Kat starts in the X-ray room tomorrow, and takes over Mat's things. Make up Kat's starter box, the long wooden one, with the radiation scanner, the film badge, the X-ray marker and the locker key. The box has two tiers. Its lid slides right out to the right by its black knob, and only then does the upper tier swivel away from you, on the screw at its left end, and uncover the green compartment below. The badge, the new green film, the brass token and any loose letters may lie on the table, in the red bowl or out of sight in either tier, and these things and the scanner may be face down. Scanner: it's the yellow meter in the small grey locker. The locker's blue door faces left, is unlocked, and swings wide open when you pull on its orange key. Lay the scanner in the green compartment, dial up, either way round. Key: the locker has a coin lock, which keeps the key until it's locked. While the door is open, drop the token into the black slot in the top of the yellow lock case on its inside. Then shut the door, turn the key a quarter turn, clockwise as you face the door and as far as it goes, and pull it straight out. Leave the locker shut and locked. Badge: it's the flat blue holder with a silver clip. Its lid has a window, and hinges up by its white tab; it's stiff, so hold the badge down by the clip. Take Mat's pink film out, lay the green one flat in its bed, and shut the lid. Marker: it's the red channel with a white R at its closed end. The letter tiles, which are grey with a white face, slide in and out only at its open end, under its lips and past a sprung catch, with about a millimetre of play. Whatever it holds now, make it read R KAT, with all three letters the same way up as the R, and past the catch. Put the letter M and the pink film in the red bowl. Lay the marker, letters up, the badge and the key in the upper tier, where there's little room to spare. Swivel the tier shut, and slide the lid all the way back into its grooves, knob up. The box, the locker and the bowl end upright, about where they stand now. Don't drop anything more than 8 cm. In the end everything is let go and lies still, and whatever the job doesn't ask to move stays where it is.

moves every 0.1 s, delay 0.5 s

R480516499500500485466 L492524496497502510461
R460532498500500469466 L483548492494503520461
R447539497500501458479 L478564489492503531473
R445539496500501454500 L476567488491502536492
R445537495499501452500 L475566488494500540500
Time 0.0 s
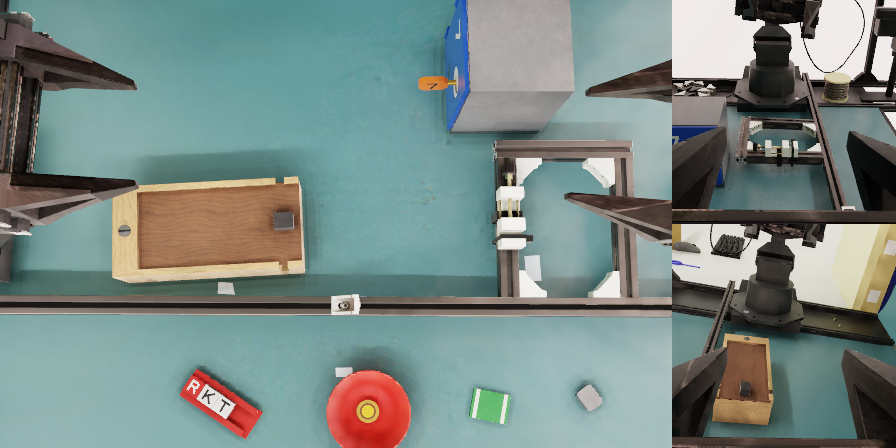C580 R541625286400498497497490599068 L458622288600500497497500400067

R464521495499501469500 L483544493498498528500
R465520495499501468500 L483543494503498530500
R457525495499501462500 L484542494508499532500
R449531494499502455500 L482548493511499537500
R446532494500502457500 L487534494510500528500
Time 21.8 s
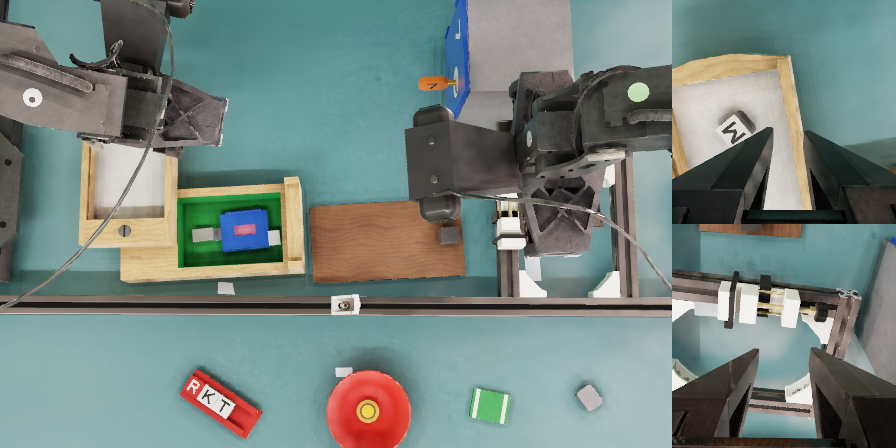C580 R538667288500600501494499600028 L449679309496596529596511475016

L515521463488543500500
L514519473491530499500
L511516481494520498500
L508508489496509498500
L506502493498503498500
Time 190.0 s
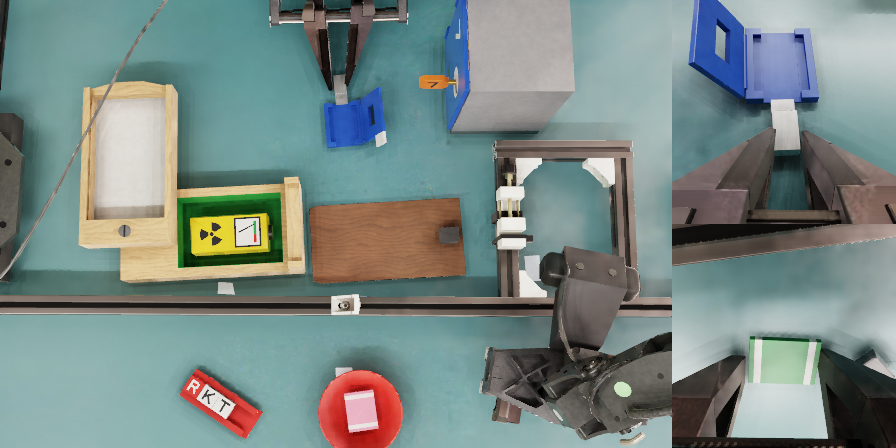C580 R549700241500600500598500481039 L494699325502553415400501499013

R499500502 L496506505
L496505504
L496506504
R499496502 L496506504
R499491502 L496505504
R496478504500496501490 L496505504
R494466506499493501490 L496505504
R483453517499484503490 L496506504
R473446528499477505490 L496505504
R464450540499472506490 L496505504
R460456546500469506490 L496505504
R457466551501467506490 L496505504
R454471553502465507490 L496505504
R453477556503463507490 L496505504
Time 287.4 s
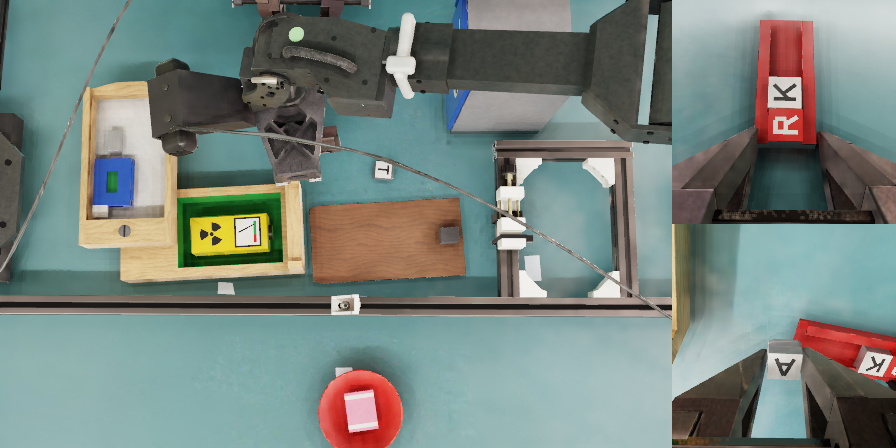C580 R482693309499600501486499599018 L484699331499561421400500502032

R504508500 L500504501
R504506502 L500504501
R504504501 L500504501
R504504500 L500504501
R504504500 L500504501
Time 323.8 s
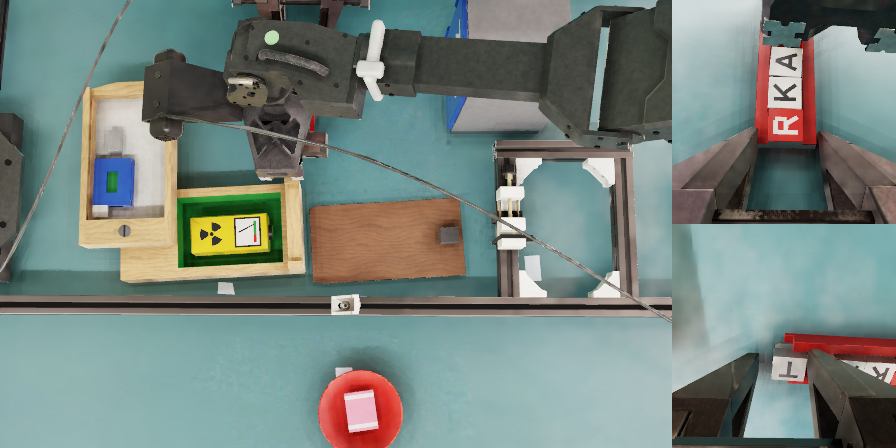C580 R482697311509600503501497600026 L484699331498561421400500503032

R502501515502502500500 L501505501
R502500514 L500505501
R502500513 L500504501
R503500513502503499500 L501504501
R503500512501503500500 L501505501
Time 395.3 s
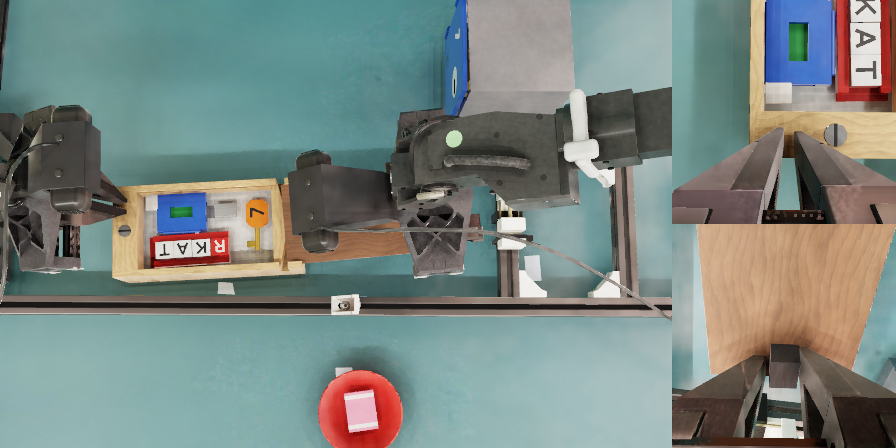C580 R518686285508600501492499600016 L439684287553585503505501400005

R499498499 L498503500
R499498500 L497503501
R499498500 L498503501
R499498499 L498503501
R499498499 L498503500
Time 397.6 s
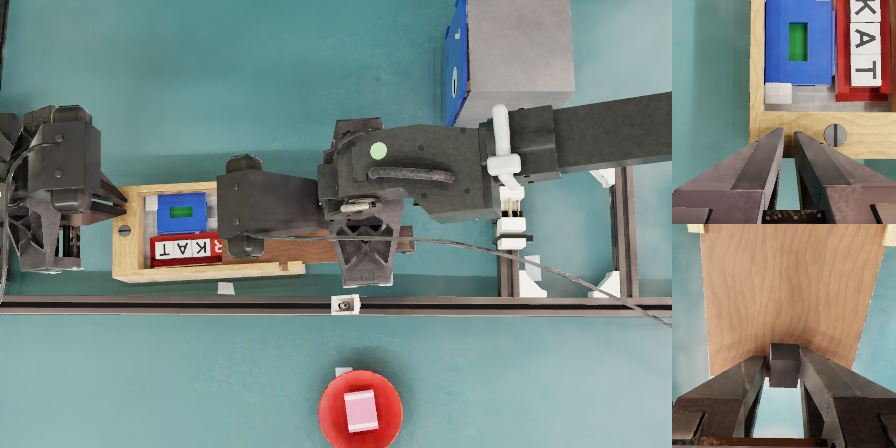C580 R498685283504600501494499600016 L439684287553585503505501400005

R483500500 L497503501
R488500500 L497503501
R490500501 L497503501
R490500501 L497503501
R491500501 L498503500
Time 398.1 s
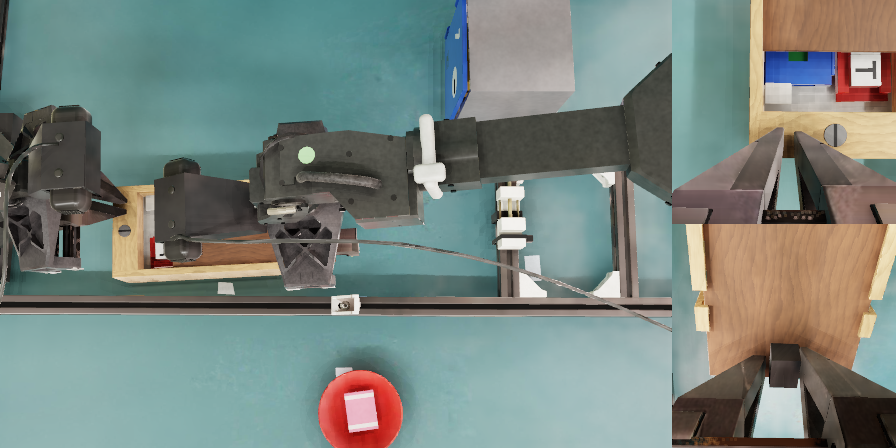C580 R487685282505600501494499600016 L439684287553585503504501400005

R494500500 L498503500
R494500500 L498503500
R493501501 L497503501
R493500501 L497503501
R496500502 L497503501
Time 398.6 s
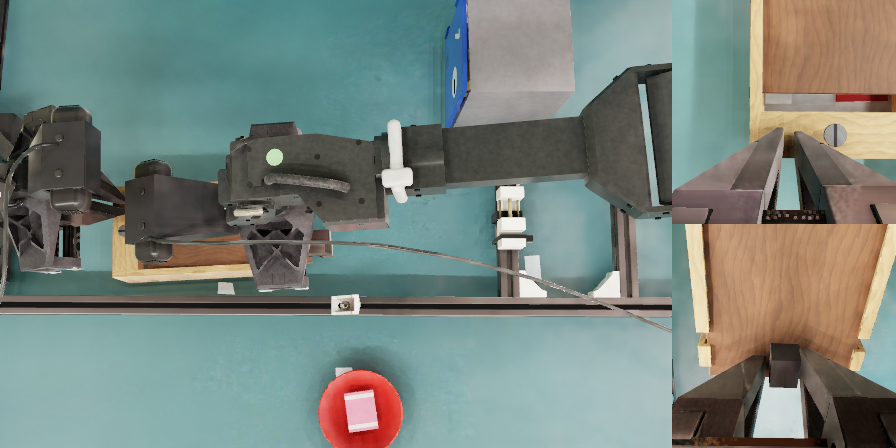C580 R482685282506600501494499600016 L439684287553585503504501400005

R496499500 L498503500
R497500500 L497503501
R497499502 L497503501
R497499501 L497503500
R497499501 L497503501
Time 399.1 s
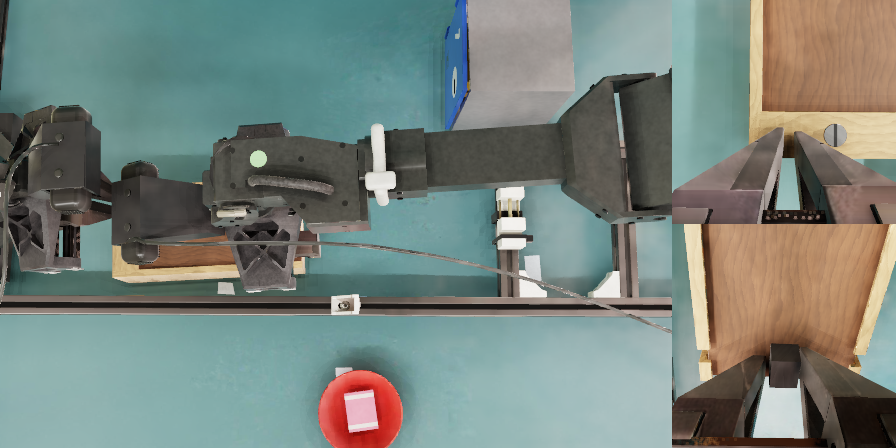C580 R480685282507600502494499600016 L439684287553585503504501400005

R497499501 L497503500
R496499501 L497504501
R496499501500500501516 L497504501
R497499501500500501516 L497503500
R498499501500500501511 L498503500
L497503501
L497503501
L498503501
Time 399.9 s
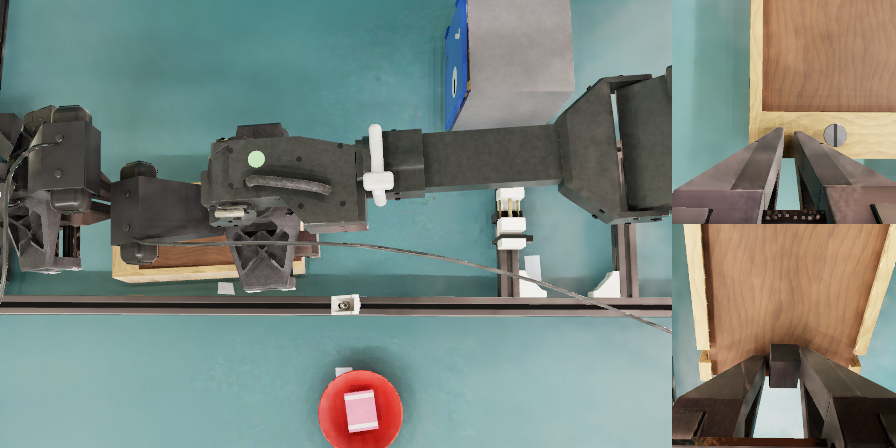C580 R479685282507600502494499600020 L439684287553585503504501400005

L497503500
L497503501
L497504501
L497503500
L497503501
L498503501
L497503501
L497503500
L497503501
L497503501
L497504501
L497503501
L497503501
L497504501
L497503501
L497503501
L497503501
L497503501
L498503501
L497503501
L498496501
L497490501
L497481498499499500500
L500472495499500497500
R499492500 L498464489499500497500
R499486501 L494460484500499499500
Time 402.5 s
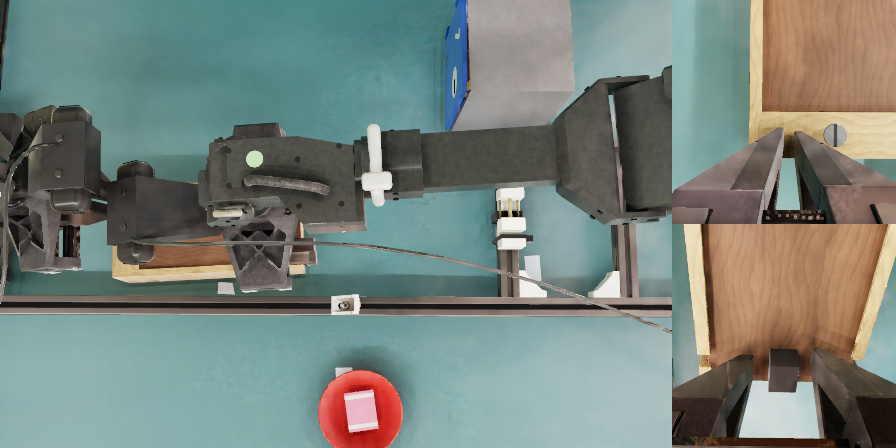C580 R479685282506600502494499600031 L439684287553585503504501400005

R498483501 L493463484
R505480500 L496468487
R512476501 L498472490500501497500
R525478501 L501478494500500497500
R534481502 L504485497500500497500
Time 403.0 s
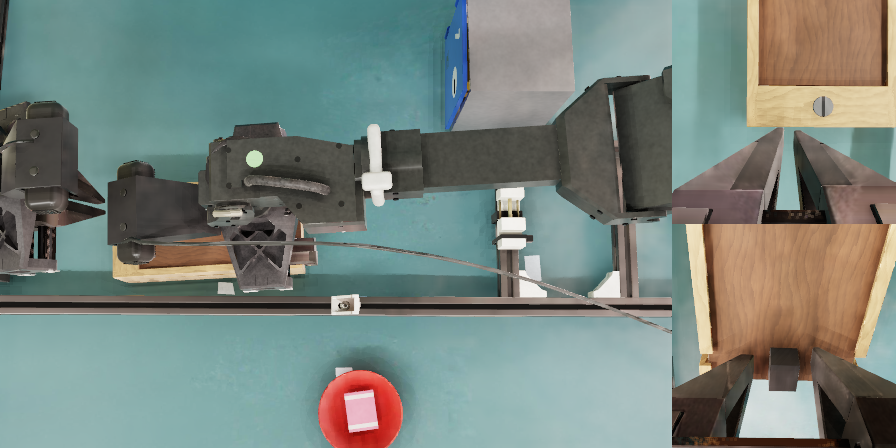C580 R479684282507600502494499600031 L434676284550586503506500400005

R539486503 L506489499500500497500
R527491502 L507489499499500497500
R527493502 L506490500499500497500
R532494503 L506490499499499497500
R539491503 L505493500
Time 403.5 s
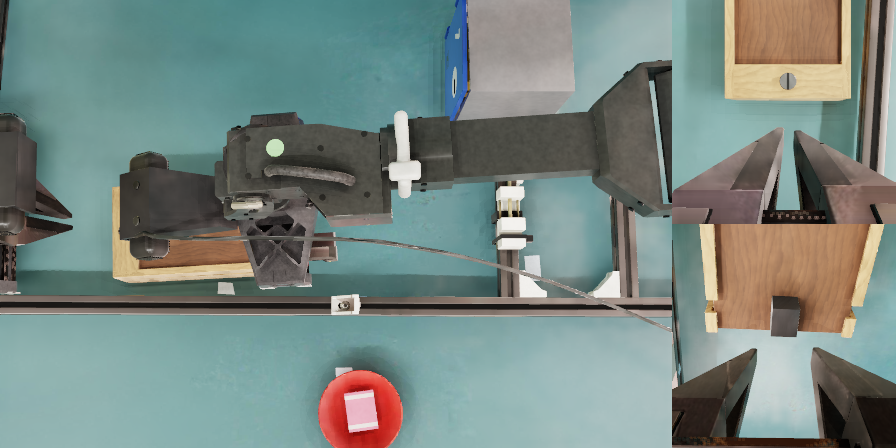C580 R487677282507600502494499600031 L431669280549587504505502400005

R528493503 L503496501
R528495502 L502498500
R533496503
R538495503
R528496503
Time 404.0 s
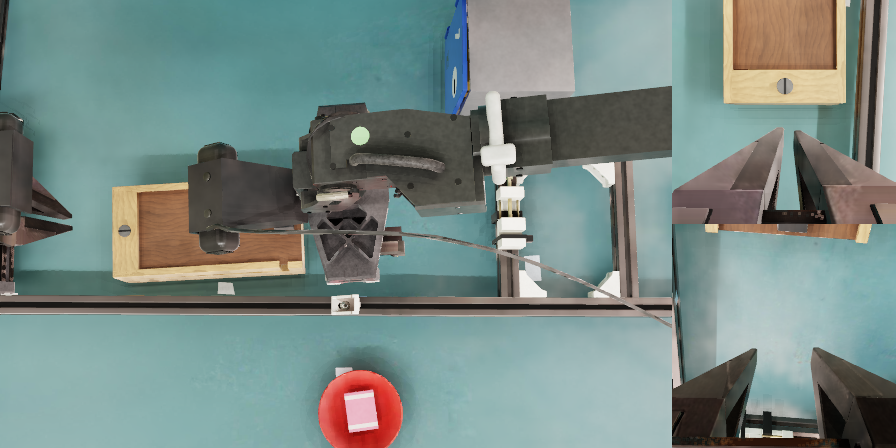C580 R502673283506600502494499600031 L432667279551586503505501400005

R524498503
R522499503
R520499503
R517501502
R514503502
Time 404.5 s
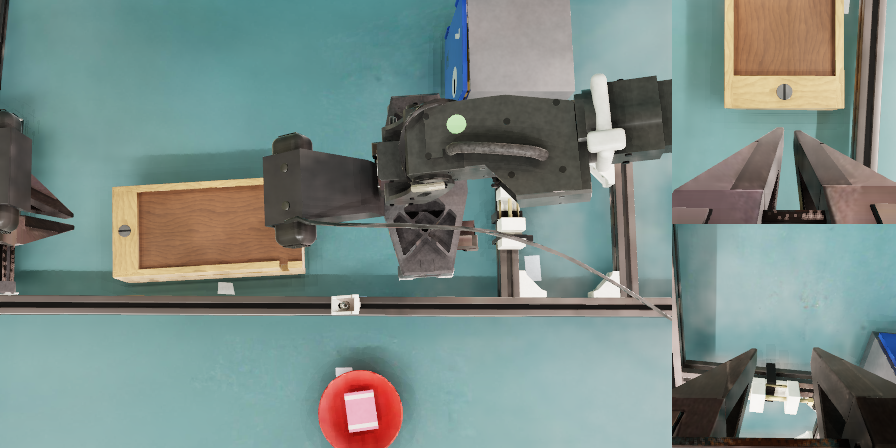C580 R516669284505600502494499600031 L432666279552585503505501400005

R511503503
R507503502
R507504502
R507505503
R508504503
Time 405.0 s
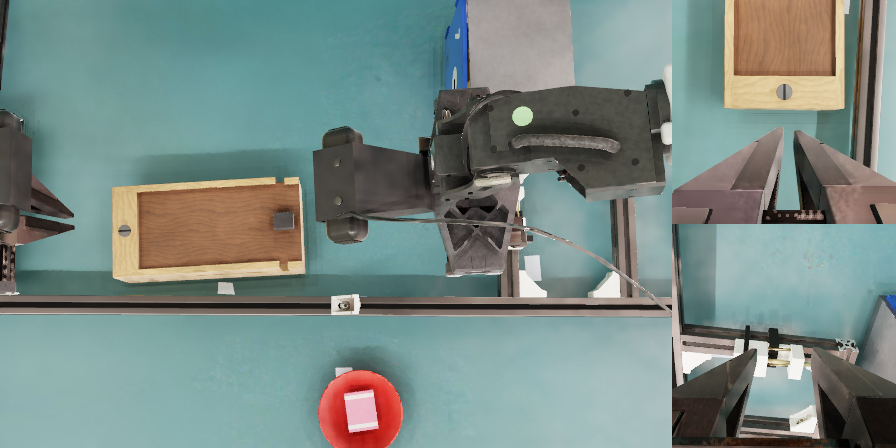C580 R524667284505600502494499600031 L432666279552585503505501400005

R508504503
R505504502
R502504502
R501505502
R500506502
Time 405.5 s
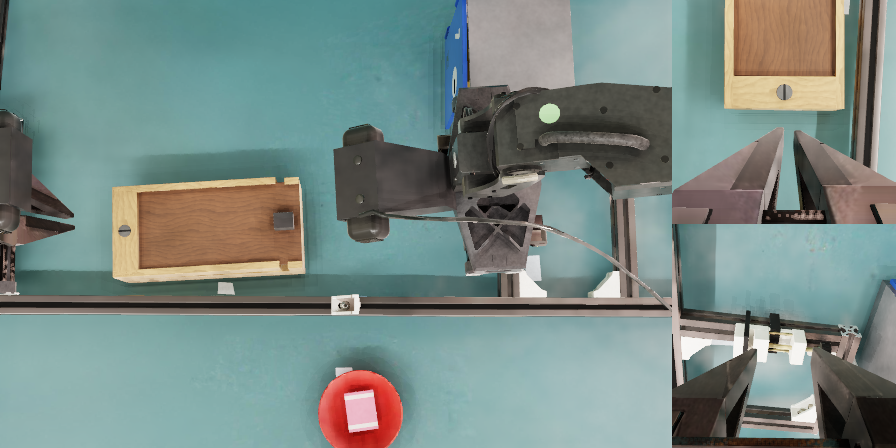C580 R528667284505600502494499600031 L432666279552585503505501400005

R501506502
R501506502
R500505502
R500505501
R500505501
R499503500
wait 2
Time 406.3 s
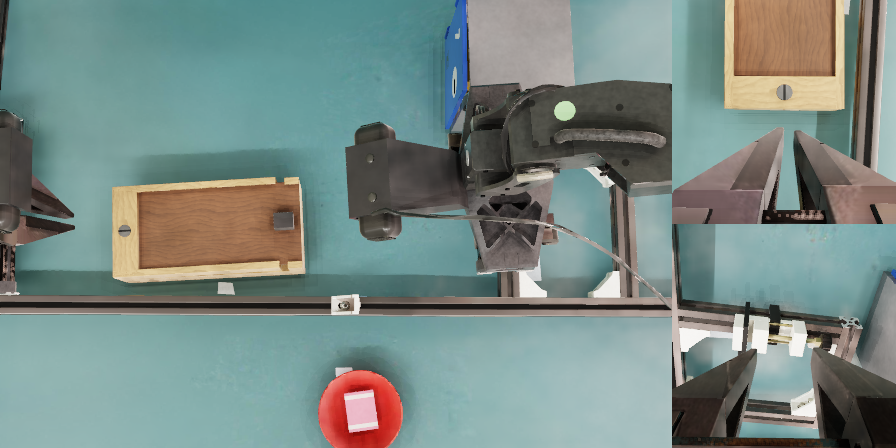C580 R529666285505600502494499600031 L432666279552585503505501400005

hold
hold
hold
hold
hold
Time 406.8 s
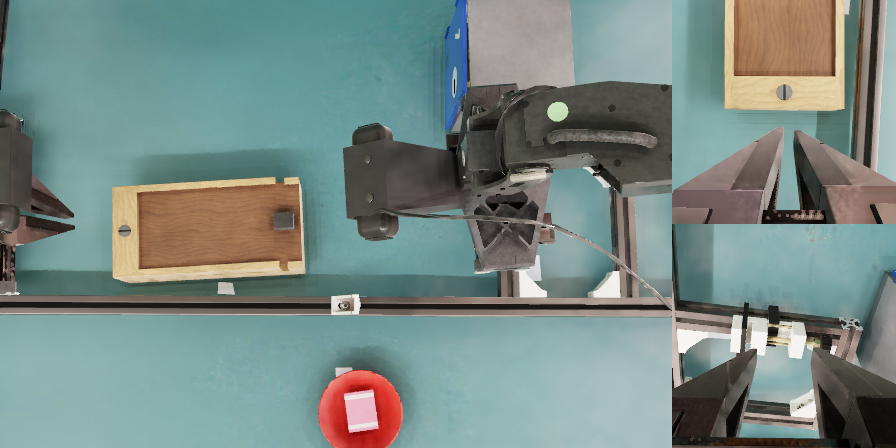C580 R529667285506600502494499600031 L432666279552585503505501400005

hold
hold
hold
hold
hold
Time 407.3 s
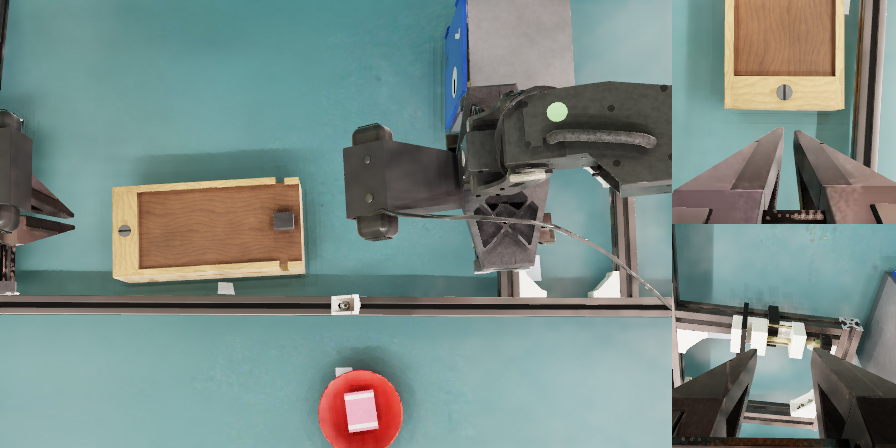C580 R529667285506600502494499600031 L432666279552585503505501400005

hold
hold
hold
hold
hold
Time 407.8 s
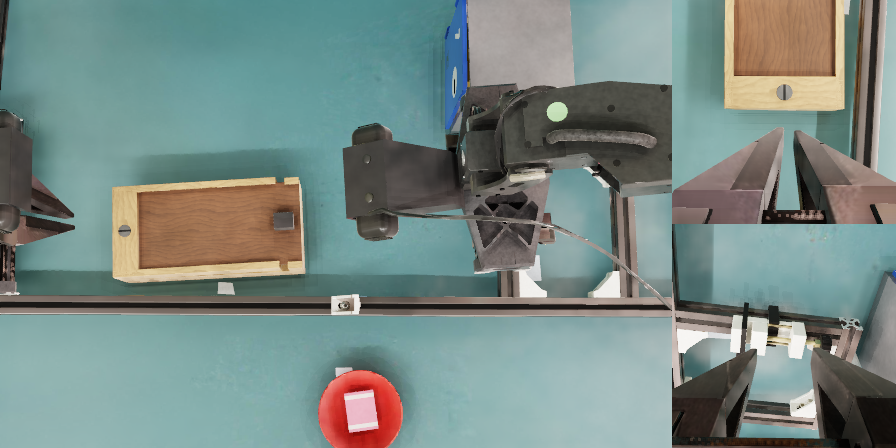C580 R529667285506600502494499600031 L432666279552585503505501400005

done
